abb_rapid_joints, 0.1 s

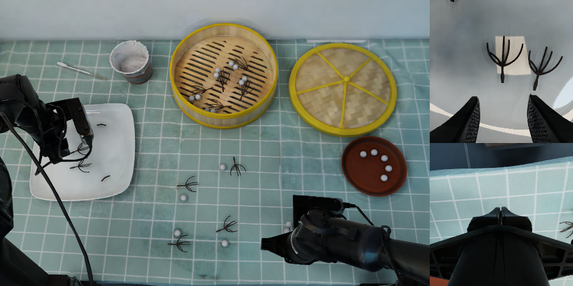R joints 58 82 -30 -1 42 64, 97 -132 49, 0 1 -100, 9 100 1, 2. L joints 14 106 -65 -4 54 81, 322 367 65, 0 0 -100, -91 -42 0, 38. Camera -1 0 855, 38 3 -92, 1 -100 -3
T_ROB_R: MoveAbsJ [58.0,82.3,-29.9,-1.0,41.6,64.5], vmax, fine, tool0;
T_ROB_R: g_MoveTo 2.0;
T_ROB_L: MoveAbsJ [14.0,106.4,-65.0,-3.6,54.1,80.7], vmax, fine, tool0;
T_ROB_L: g_MoveTo 37.8;

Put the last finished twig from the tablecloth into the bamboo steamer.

T_ROB_R: MoveAbsJ [54.2,84.7,-35.3,-2.2,42.8,61.6], vmax, fine, tool0;
T_ROB_R: g_MoveTo 0.0;
T_ROB_L: g_MoveTo 38.1;
